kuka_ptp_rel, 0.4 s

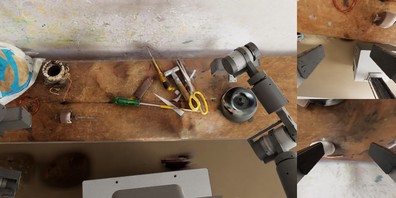R joints 150 -86 47 45 33 -84 26, 560 -359 44, 22 0 -98, 0 100 0, 86. L joints -120 -77 111 -114 -31 137 -38, 367 423 158, -3 1 -100, 4 -100 -1, 86. Camera 76 0 1195, 33 -3 -94, -10 -100 0

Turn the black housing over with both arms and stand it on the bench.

R: PTP_REL {A1 -0.14, A2 0.30, A3 0.40, A4 0.01, A5 0.61, A6 -1.84, A7 -0.47}
